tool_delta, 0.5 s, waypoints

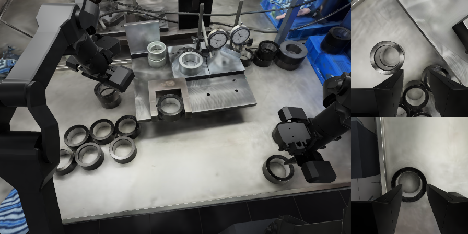R 276 538 225, -24 97 -5, -8 3 100, 34. L -194 491 432, 13 97 19, 87 -2 -49, 34. Camera 632, -1 84 54, 100 1 0

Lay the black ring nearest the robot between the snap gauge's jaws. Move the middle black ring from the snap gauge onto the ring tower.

R482457516500503500501 L500500500500500500499
